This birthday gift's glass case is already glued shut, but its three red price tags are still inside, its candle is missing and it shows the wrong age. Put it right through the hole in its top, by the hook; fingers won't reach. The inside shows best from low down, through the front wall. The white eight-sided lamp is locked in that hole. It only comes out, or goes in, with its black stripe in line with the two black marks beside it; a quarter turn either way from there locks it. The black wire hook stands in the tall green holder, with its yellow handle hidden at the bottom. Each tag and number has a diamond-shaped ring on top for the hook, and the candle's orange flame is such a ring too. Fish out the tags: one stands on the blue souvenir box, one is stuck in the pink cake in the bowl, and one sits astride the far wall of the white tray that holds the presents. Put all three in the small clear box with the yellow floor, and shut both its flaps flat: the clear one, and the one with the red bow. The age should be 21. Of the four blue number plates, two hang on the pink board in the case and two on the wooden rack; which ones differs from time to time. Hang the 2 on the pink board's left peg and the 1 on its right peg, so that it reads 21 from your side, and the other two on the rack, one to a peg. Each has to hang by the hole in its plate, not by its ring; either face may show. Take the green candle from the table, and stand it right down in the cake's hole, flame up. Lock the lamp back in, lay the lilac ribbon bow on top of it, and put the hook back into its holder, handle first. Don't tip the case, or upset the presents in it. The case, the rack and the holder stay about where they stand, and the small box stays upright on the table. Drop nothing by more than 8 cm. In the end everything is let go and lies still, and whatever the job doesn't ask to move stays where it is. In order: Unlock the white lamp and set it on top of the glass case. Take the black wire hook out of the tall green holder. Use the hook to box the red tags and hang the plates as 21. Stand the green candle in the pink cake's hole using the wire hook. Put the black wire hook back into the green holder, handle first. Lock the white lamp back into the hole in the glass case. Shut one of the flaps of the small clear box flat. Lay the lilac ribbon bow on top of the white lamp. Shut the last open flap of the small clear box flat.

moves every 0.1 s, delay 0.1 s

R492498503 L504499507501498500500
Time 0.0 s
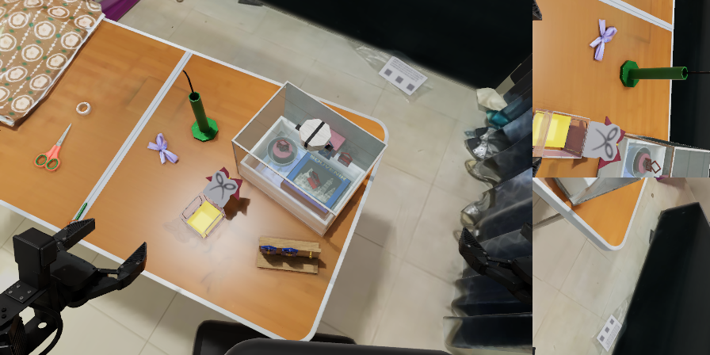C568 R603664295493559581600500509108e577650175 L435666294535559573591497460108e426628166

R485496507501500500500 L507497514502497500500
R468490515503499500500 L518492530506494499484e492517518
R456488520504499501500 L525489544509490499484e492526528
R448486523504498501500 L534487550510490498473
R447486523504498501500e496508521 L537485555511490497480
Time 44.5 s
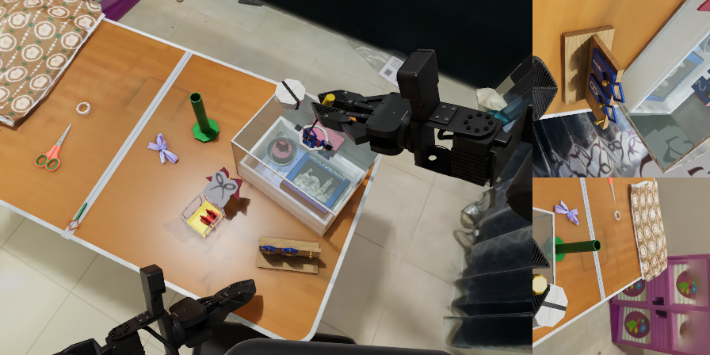C568 R523632340432546557563496578016e623606241 L493689269578542547560428465000e389616190

R500504491507499497490
R499505488510499494490
R496504484511499494490
R495502483512499495490
R497502482511499496490
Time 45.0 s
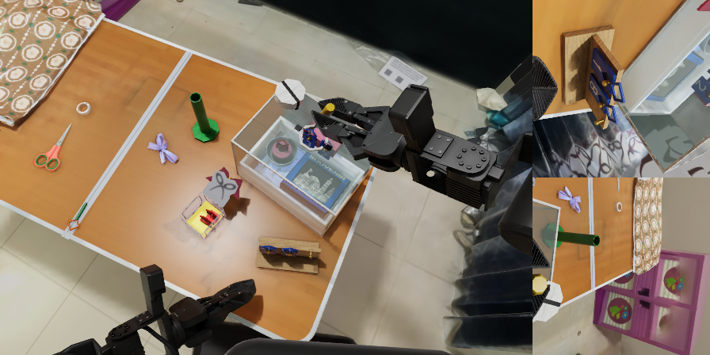C568 R523632336434540564561477576016e626606236 L493689269578542547560428465000e389616190

R498501482509498498490
R499499489503498500490
R499498496
R501492507492500503490
R503488514487501506490
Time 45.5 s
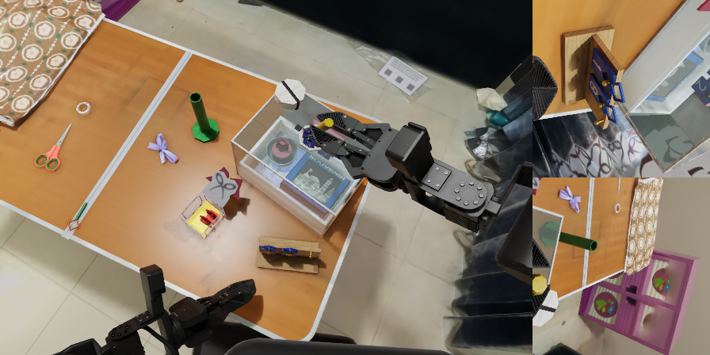C568 R522632330433537564558472576016e628606231 L493689269578542547560428465000e389616190

R510485521488502509490
R512488519488501510490e496503508
R512493516491502508490e496505505
R509495511494502507490
R505500505496501503490
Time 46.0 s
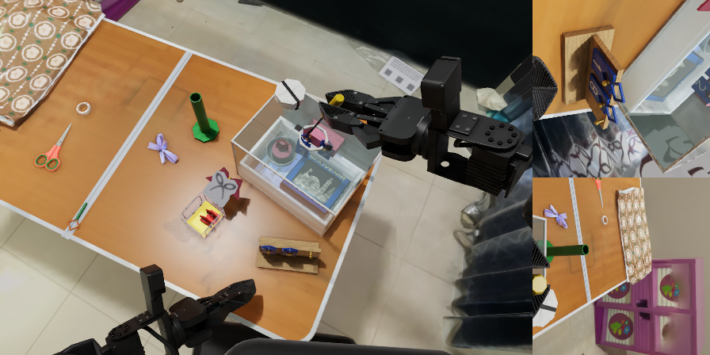C568 R525628337428540557561497579016e626606236 L493689269578542547560428465000e389616190

R502500503
hold
R500498501
R501498501
R501498501
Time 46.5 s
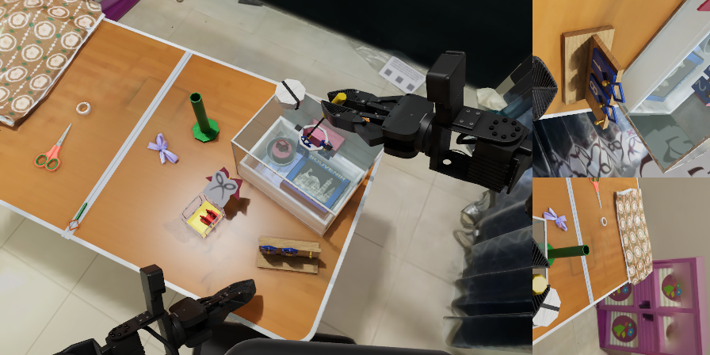C568 R526628338428541557562500578016e626606236 L493689269578542547560428465000e389616190

R500499501
R500499501
hold
hold
hold
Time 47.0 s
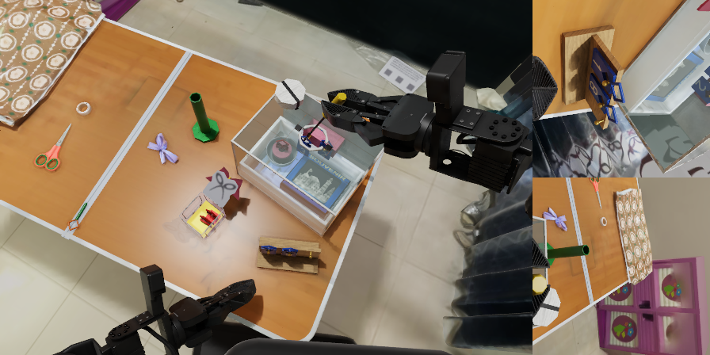C568 R526628338428541557562500578016e626606236 L493689269578542547560428465000e389616190

hold
hold
hold
hold
hold
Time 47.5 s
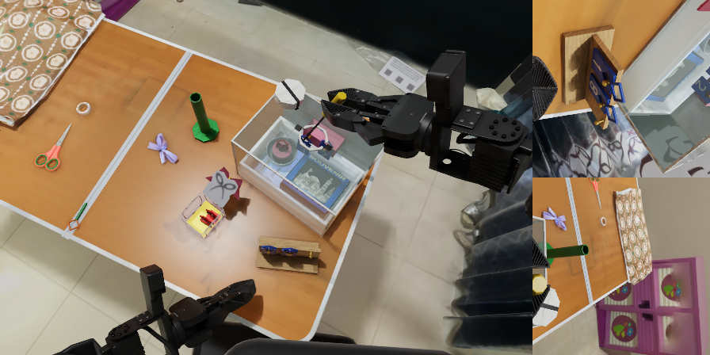C568 R526628338428540557562500578016e626606236 L493689269578542547560428465000e389616190

hold
hold
hold
hold
hold
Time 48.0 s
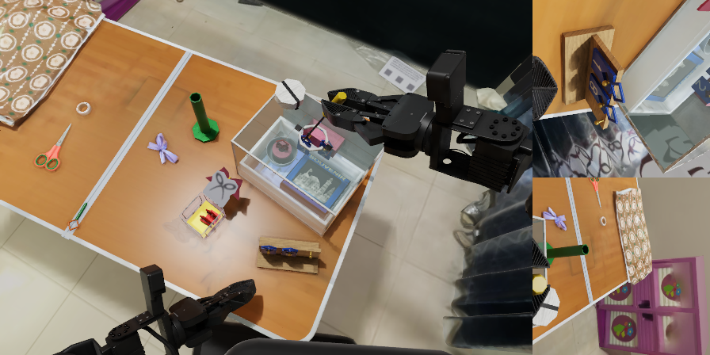C568 R526628338428540557562500578016e626606236 L493689269578542547560428465000e389616190

hold
hold
hold
hold
hold
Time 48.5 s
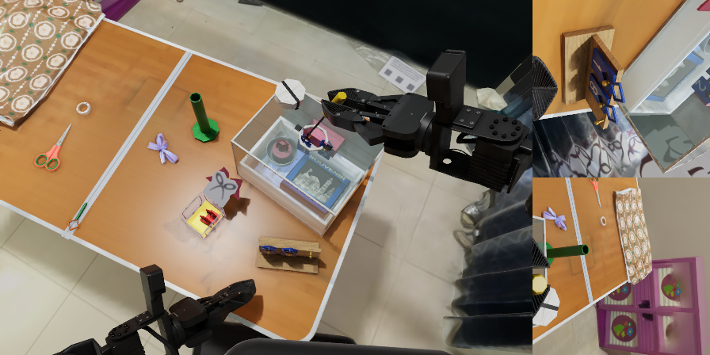C568 R526628338428540557562500578016e626606237 L493689269578542547560428465000e389616190

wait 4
R499499501499500499490
R498498501498500498490
R493493503496500495490
R490490504494500492490
R487477505494499491490
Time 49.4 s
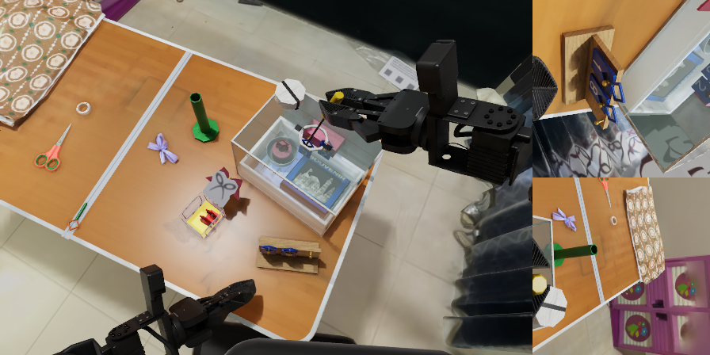C568 R525628338431548554563501578016e623604242 L493689269578542547560428465000e389616190

R488472505493499491490
R491461506497499493490
R494455505499500496490
R498450503
R499448502
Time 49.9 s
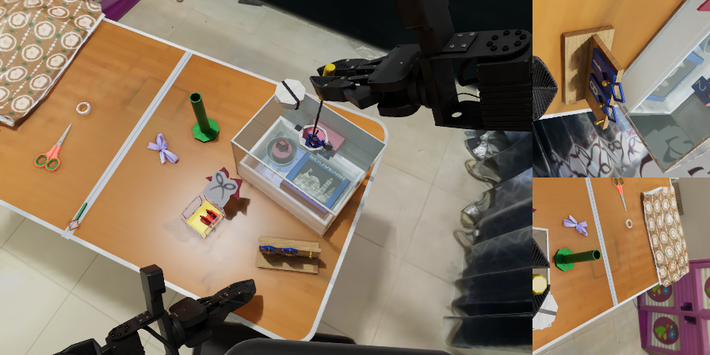C568 R520612339438561548562501578016e615592257 L493689269578542547560428465000e389616190

R501453498501498500490
R501458492501497501490
R502470479501493502490
R503480469501490503490
R506493458500487503490
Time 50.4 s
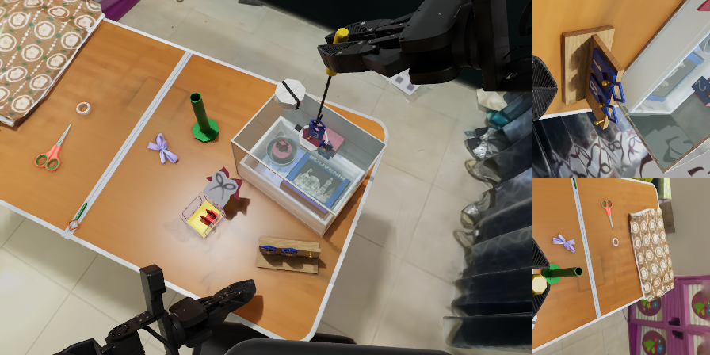C568 R520592333432559543555503583016e615583258 L493689269578542547560428465000e389616190

R506501450500484503490
R507506446500483504490e527509461
R507507444500483504490e526509458
R507514446499485503490
R505517449499486503490
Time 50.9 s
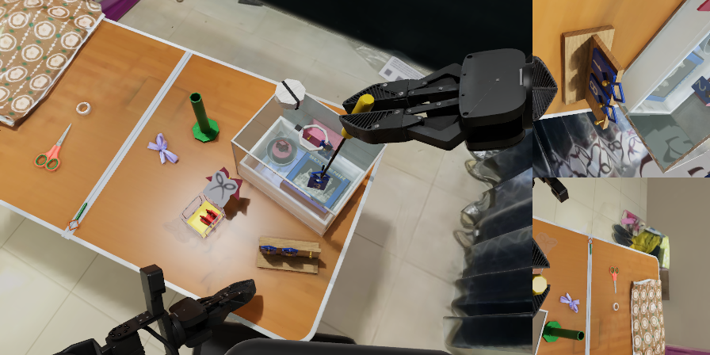C568 R523592305418554520527506596016e627586241 L493689269578542547560428465000e389616190

R504528456499489502490
R503536461499493501490
R501546466498496500490
R500550471
R499550476
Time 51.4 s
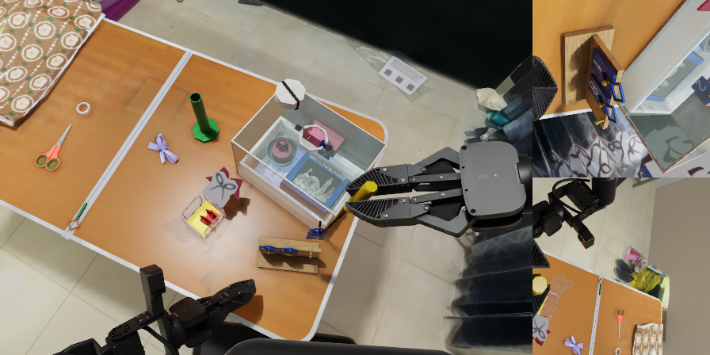C568 R524606286414551508512505599016e634588220 L493689269578542547560428465000e389616190

R499547480497500500490
R500540487
R500535491
R500529496
R499527497
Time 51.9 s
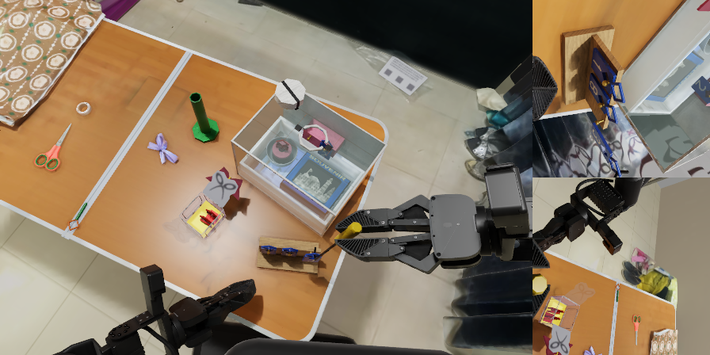C568 R524625280414551507512506599016e636586210 L493689269578542547560428465000e389616190

R500522500
R500518500
R500512500
R499509499
R499505499
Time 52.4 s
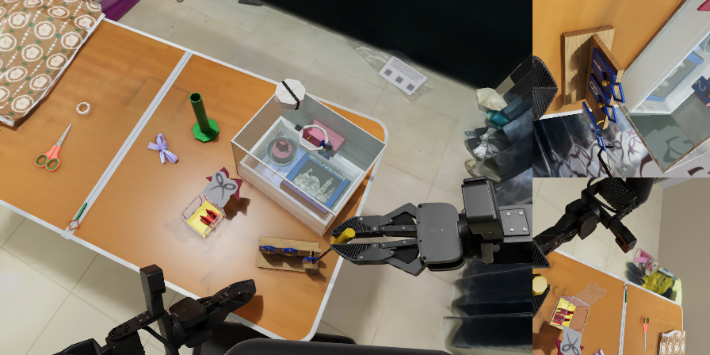C568 R525634281414551507512507599016e636589211 L493689269578542547560428465000e389616190

R499502498
R500501499
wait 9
R500500501
R501500503
R501499506
R501499508
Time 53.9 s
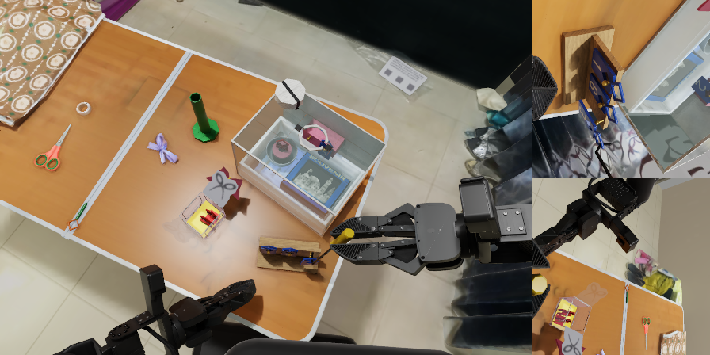C568 R525635281414551506512508599016e636590211 L493689269578542547560428465000e389616190

R501498509
R501498510
R501500508
R500502506
R500506503
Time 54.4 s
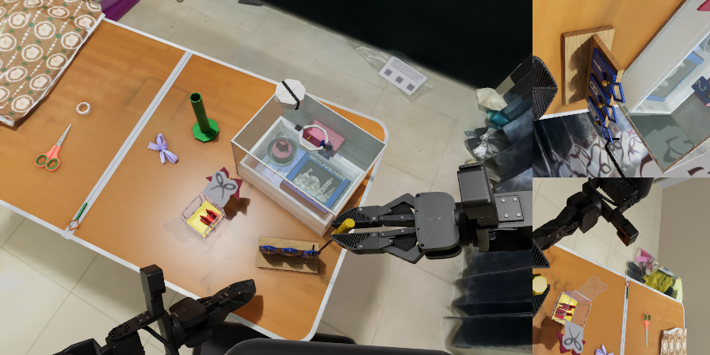C568 R525635285414551506512507599016e635592214 L493689269578542547560428465000e389616190

R499508500
R499508499
R499506500
R498505496
R497504490
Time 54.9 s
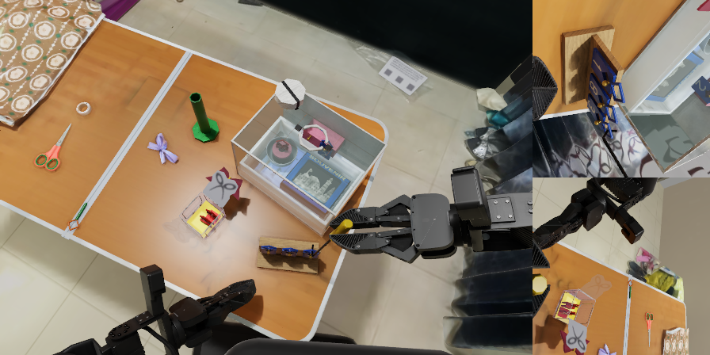C568 R525639285414551507512507599016e635593214 L493689269578542547560428465000e389616190

R497502485
R497501484
R498501490
R499501496
hold
